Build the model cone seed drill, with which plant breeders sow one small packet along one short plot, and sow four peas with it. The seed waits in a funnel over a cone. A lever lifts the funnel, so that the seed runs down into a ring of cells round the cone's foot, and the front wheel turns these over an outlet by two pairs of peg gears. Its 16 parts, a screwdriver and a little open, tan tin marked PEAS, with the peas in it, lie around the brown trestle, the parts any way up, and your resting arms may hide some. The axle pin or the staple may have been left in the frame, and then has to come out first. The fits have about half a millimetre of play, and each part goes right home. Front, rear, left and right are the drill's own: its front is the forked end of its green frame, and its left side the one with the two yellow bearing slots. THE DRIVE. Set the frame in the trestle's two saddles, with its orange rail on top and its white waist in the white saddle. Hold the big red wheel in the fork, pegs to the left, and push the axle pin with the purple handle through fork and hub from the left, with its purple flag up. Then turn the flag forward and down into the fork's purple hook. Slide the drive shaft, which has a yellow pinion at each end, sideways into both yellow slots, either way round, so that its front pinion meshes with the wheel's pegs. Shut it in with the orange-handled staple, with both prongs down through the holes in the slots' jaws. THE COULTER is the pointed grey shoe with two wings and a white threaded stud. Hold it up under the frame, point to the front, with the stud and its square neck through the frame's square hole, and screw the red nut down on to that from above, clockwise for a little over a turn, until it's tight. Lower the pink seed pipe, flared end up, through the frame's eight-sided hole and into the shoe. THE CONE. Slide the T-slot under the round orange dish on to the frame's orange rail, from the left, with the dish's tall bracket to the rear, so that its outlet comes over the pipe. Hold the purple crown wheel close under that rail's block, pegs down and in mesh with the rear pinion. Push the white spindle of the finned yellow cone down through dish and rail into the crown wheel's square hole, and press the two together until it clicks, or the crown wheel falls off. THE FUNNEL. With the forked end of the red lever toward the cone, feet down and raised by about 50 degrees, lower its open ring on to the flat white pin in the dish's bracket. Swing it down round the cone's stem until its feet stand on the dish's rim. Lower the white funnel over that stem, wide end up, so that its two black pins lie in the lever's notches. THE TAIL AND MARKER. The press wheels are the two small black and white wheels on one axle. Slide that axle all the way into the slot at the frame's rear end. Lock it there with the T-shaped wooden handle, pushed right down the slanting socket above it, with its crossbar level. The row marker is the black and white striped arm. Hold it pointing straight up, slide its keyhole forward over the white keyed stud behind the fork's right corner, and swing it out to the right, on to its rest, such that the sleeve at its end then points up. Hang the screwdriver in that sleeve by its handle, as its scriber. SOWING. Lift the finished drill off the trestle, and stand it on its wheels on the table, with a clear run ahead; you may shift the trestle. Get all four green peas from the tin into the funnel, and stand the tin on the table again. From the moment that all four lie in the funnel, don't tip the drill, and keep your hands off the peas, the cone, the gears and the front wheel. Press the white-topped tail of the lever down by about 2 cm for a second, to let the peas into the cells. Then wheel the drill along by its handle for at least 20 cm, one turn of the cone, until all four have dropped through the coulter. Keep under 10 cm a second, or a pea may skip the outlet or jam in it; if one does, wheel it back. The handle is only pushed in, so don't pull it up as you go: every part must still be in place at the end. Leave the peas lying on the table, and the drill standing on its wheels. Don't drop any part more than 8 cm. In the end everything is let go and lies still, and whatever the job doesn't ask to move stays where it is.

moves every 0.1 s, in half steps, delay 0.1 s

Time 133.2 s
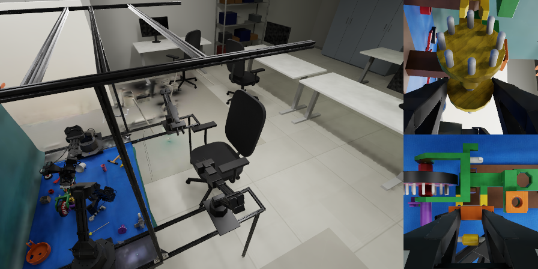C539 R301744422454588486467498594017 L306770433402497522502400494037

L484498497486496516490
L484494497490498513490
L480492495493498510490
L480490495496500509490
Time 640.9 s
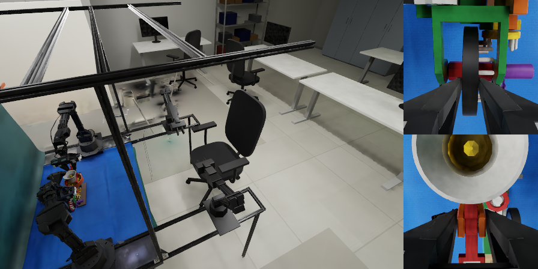C539 R294747455509597478408500461022 L303757409491597521593500538014

R498488499 L498490495
R498490499 L497492496
R500492500 L499492497
R500494500 L499494497
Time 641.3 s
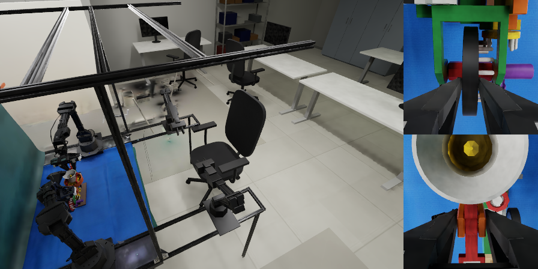C539 R294747455510597478408500461022 L303756409491597521593500538014

R498496499
R498496499
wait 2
R499494502 L500498496
R496490505502500501490 L503492495498500499490
R497478505 L503482493497500496490
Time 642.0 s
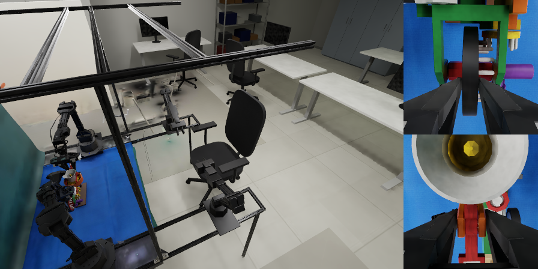C539 R294746456510597477408500461022 L303755409490597522593501538014

R497470507504500500490 L506474492495500496490
R498458508 L505462494
R498450508 L506454496
R507450512 L509454509
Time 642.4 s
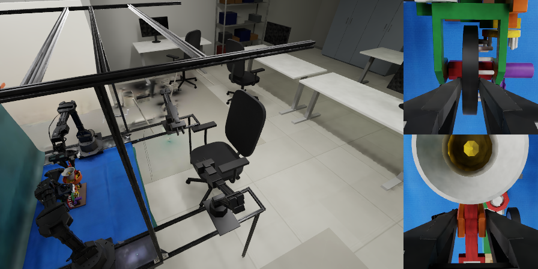C539 R294739456510597478408501461022 L303748409491597521592500538014

R514454518500500500490 L514456518500502500490
R525466527 L523468531
R531476532498500499490 L527478541502502501490
R539488543 L535492552
